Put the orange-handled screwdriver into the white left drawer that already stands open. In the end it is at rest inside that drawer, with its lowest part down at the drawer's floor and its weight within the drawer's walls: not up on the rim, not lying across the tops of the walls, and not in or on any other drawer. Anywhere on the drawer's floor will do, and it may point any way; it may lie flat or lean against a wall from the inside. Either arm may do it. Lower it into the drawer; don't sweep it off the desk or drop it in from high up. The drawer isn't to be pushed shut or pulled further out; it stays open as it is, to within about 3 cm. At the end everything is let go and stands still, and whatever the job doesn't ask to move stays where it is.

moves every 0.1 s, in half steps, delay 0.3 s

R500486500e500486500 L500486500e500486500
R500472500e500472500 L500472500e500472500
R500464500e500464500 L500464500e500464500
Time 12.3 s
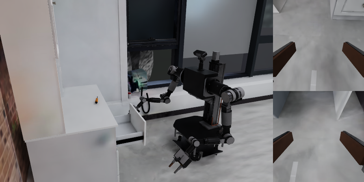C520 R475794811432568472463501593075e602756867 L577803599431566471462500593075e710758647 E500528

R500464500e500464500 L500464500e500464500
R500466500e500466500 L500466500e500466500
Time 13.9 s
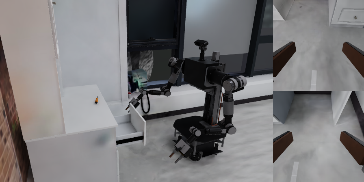C520 R475766811432568472463501593075e602729867 L577775599431566471462500593075e710731647 E500528

R500464500e500464500 L500464500e500464500
R500464500e500464500 L500464500e500464500
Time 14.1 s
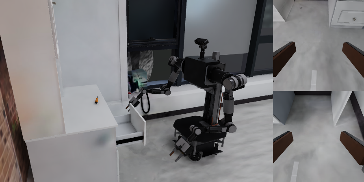C520 R475764811432568472463501593075e602726867 L577773599431566471462500593075e710728647 E500528

R500466500e500466500 L500466500e500466500
R500466500e500466500 L500466500e500466500
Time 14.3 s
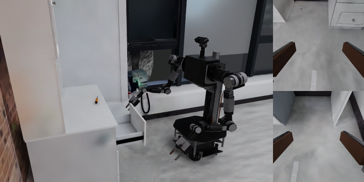C520 R475759811432568472463501593075e602722867 L577768599431566471462500593075e710724647 E500528

R500464500e500466500 L500464500e500466500
R500464500e500464500 L500464500e500464500
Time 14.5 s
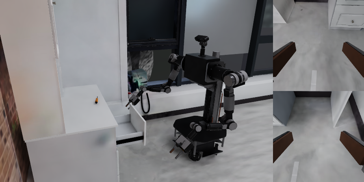C520 R475757811432568472463501593075e602719867 L577766599431566471462500593075e710721647 E500528

R500466500e500464500 L500466500e500464500
R500466500e500466500 L500466500e500466500
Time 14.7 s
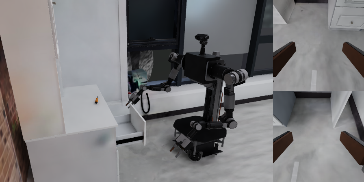C520 R475752811432568472463501593075e602715867 L577761599431566471462500593075e710717647 E500528

R500466500e500466500 L500466500e500466500
R500464500e500464500 L500464500e500464500
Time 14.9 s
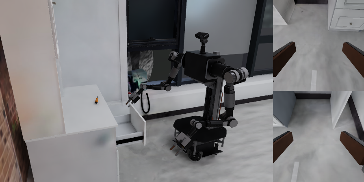C520 R475749811432568472463501593075e602711867 L577758599431566471462500593075e710713647 E500528

R500464500e500464500 L500464500e500464500
R500466500e500466500 L500466500e500466500
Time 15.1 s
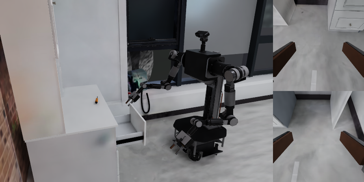C520 R475746811432568472463501593075e602708867 L577755599431566471462500593075e710711647 E500528

R500472500e500472500 L500472500e500472500
R500486500e500486500 L500486500e500486500
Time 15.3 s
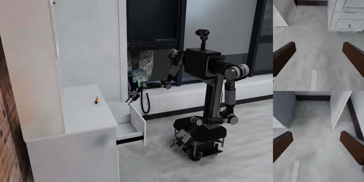C520 R475742811432568472463501593075e602705867 L577752599431566471462500593075e710707647 E500528

R500496500e500496500 L500496500e500496500
Re500498500 Le500500500
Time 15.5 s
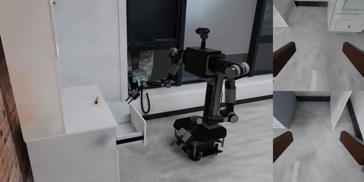C520 R475739811432568472463501593075e602702867 L577748599431566471462500593075e710704647 E500528

Re500498500 Le500500500
Re500498500 Le500500500
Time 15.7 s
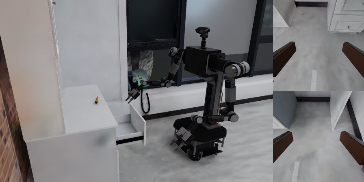C520 R475739811432568472463501593075e602702867 L577748599431566471462500593075e710704647 E500528

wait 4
R498484504503496499485
R499470508506492496485
R496442516509484493495
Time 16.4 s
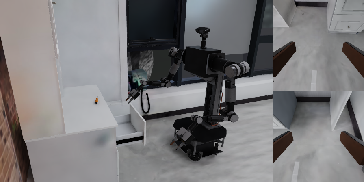C520 R475739811432568472463501593075e601701867 L577748599431566471462500593075e710704647 E500528

R495420522515478491500
R490400529517474490500
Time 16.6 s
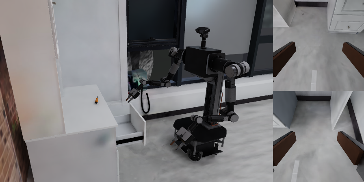C520 R475735812436571471458499591062e597700870 L577748599431566471462500593075e710704647 E500528

R489386532520470489500
R488382534522468489500
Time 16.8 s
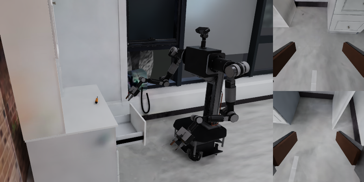C520 R475726815443576470449496586061e589697873 L577748599431566471462500593075e710704647 E500528

R488380534521468487500
R488380534521468487500
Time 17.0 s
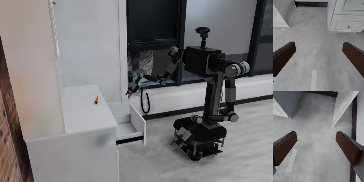C520 R475717818449580469442494581061e581693875 L577748599431566471462500593075e710704647 E500528

R489380532521468487500
R489380532521468487500
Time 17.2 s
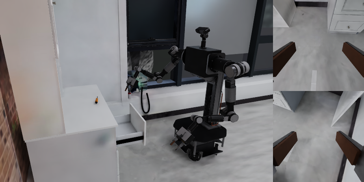C520 R475701822460587471429491569061e566684877 L577748599431566471462500593075e710704647 E500528

R489380532520468489500
R491396529517472490500
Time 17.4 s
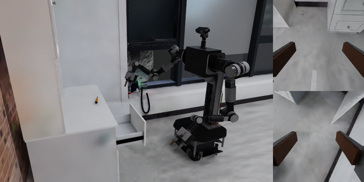C520 R475692825467590473422490562061e557676877 L577748599431566471462500593075e710704647 E500528

R492410525515476491500
R493434517509484493500
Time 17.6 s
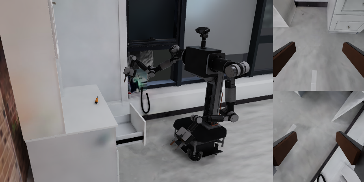C520 R474679829476594477414490550061e547666877 L577748599431566471462500593075e710704647 E500528

R494456510506490496500
R498480506
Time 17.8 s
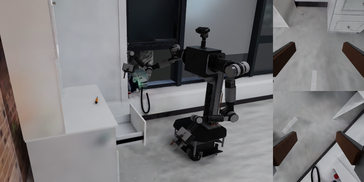C520 R474670832482596480409491541061e540657876 L577748599431566471462500593075e710704647 E500528

R498494499e500500489
Re502504490
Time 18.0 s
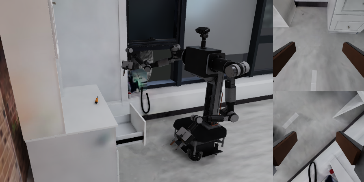C520 R473665833484597482408492537061e537652876 L577748599431566471462500593075e710704647 E500528

hold
hold
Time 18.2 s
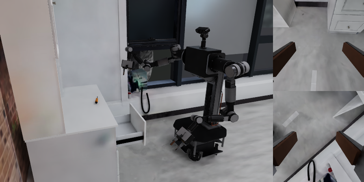C520 R473664833484597482408492537061e536651874 L577748599431566471462500593075e710704647 E500528

hold
E362554
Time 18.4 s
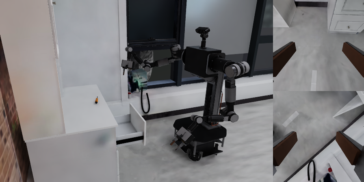C520 R473665833484597482407492537061e536652874 L577748599431566471462500593075e710704647 E500528

E362554
E408519
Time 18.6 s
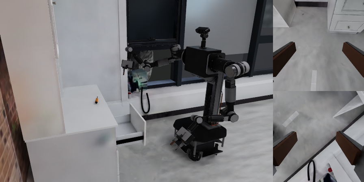C520 R473665833484597482407492537061e536652874 L577748599431566471462500593075e710704647 E495532

E475501
hold
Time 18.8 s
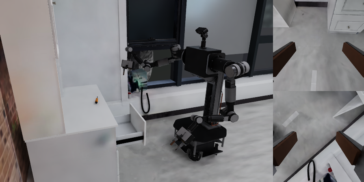C520 R473664833484597482407492537061e536652874 L577748599431566471462500593075e710704647 E477538

hold
B505500505
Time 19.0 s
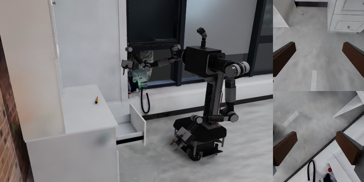C520 R473664833484597482407492537061e536652874 L577748599431566471462500593075e710704647 E473539

B510499511
B515499514
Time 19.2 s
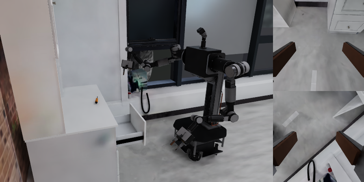C520 R473664833484597482407492537061e536652874 L577748599431566471462500592075e710704647 E472539

B518499518
B519498520
B520498520
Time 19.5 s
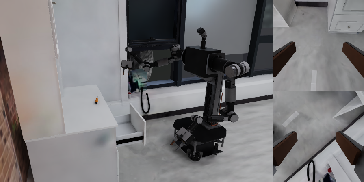C520 R470664829485597482407492536061e533652871 L578748597431566470461500592075e710704646 E472539

B520498521
B520498521
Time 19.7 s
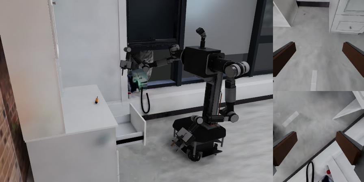C520 R467664825485597482406492534061e529652868 L579748595432566469459500591075e710704646 E472539

B520497521
B520497521
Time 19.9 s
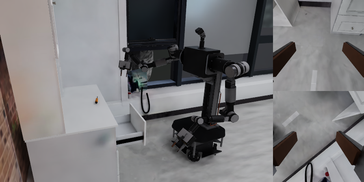C520 R465664821485597481406492533061e526652865 L580748592432566468458500591075e710704646 E472539

B520497521
B520497520
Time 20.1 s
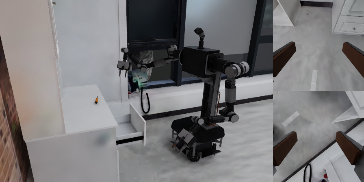C520 R461664816486597481405492531061e522652861 L581748590433566467456500590075e710704646 E472539

B520497520
B520497521
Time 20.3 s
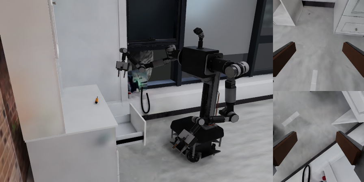C520 R457664810486597481405492529061e517652856 L582748586434566465454500589075e710704645 E472539

B519498521
B519498521
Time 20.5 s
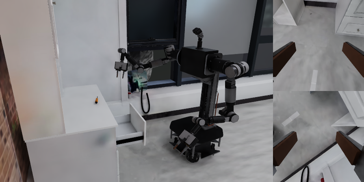C520 R455664806486597481404492527061e514652854 L583748584434566464453500588075e710704645 E472539

B519498521
B520498521
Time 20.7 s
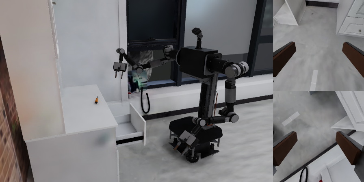C520 R451664800487597480404492525061e509652849 L584748581435566463451500587075e709704645 E472539

B520498520
B520498520
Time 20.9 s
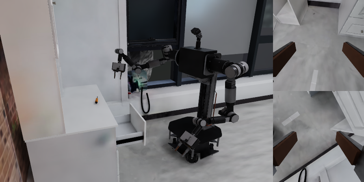C520 R449664796487597480403492524061e506652846 L585748579436566462450500586075e709704645 E472539

B520499520
B520499521
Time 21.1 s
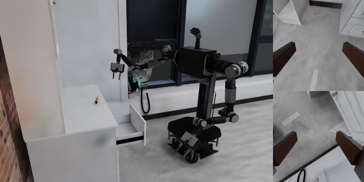C520 R446664791487597480403492522061e502652842 L586748577436566461448500585075e709704645 E472539

B520500521
B520500521
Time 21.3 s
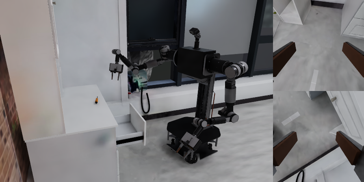C520 R443664785488597480402492520061e497652837 L587748574437566459446500584075e709704645 E472539

B520500521
B520500520
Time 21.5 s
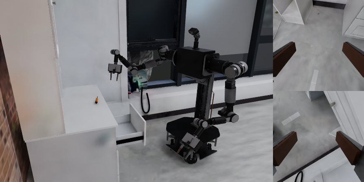C520 R440664780488597479402492518061e494652833 L589748572438566458444500583075e709704644 E472539

B520500520
B520500521
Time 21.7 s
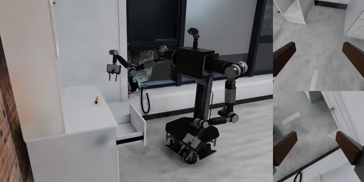C520 R437664775489597479402492516061e490652828 L590748569439566457443500582075e709704644 E472539

B520500521
B520500521
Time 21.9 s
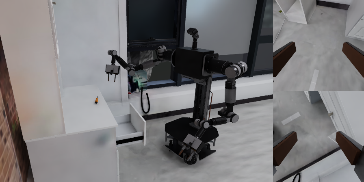C520 R436664771489597479401492515061e488652825 L591748567439566456442500581075e709704644 E472539

B521500521
B521500521
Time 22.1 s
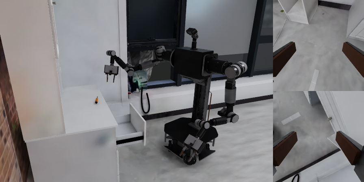C520 R433664765489597479401492513061e484652821 L593748565440566455440500580075e709704644 E472539

B521500520
B520500520
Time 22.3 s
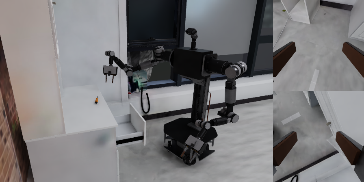C520 R430664758490597479401492510061e480652815 L595748562441566454438500579075e709704644 E472539

B520500520
B520500521
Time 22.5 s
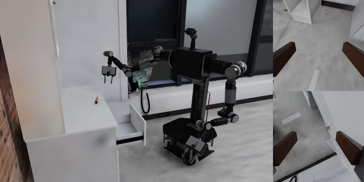C520 R428664753490597478401492508061e477652810 L596748559442566453437500578075e709704643 E472539

B520500521
B520500521
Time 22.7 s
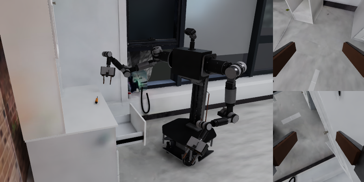C520 R427664749491597478401492507061e475652807 L597748558443566452436500577075e709704643 E472539

B520500521
B520500521
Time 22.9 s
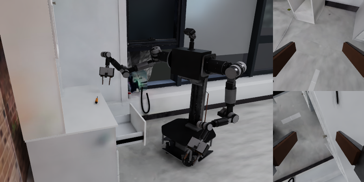C520 R425664743491597478400492505061e472652802 L599748555444566451434500575075e709704643 E472539

B521500521
B521500520
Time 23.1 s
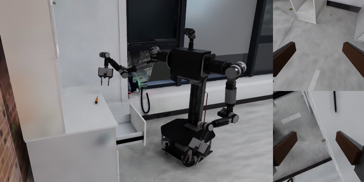C520 R423664738491597478400492503061e469652798 L601748553445566450433500574075e709704643 E472539

B521500520
B521500520
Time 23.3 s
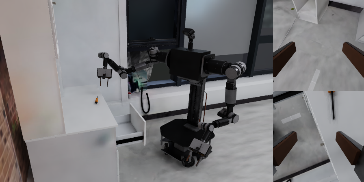C520 R421664732492597478400492501061e466652793 L602748551446566449432500573075e709704642 E472539

B520500521
B520500521
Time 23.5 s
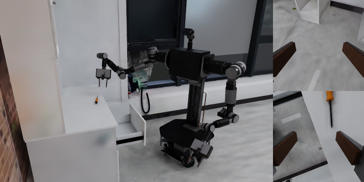C520 R420664726492597478400492500061e463652788 L604748549447566448430500572075e709704642 E472539

B520500521
B520500521
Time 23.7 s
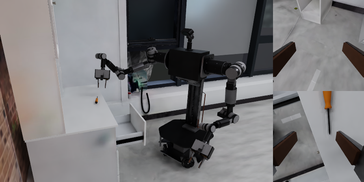C520 R418664719493597477400492497061e460652782 L606748546448566446429500570075e709704642 E472539

B520499521
B521499521
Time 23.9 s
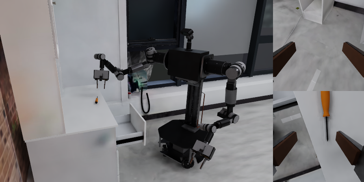C520 R417664713493597477400492495061e457652777 L608748544449566445427500569075e709704641 E472539

B521499520
B521500520
